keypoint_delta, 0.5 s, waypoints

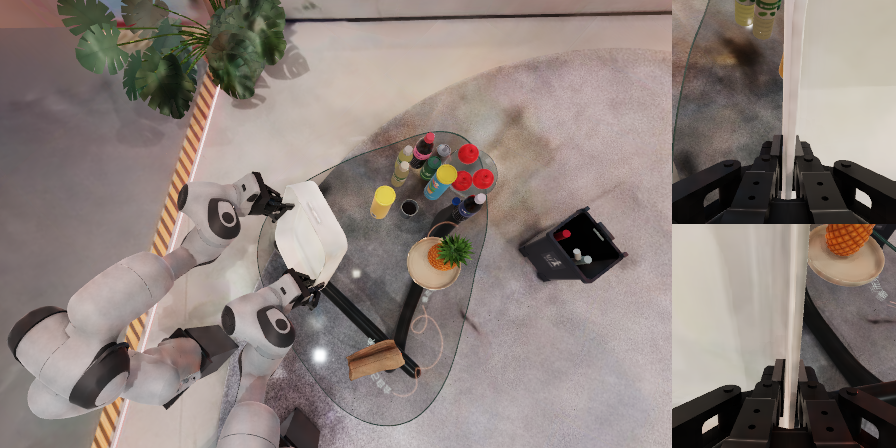R -53 1148 78, 61 73 31, 56 -13 -82, 6. L -147 1115 318, 70 70 14, 38 -20 -90, 5. Camera 1383, 0 97 22, 100 0 0

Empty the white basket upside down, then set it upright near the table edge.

R508502483551424523543423532 L489498475543424530548421522
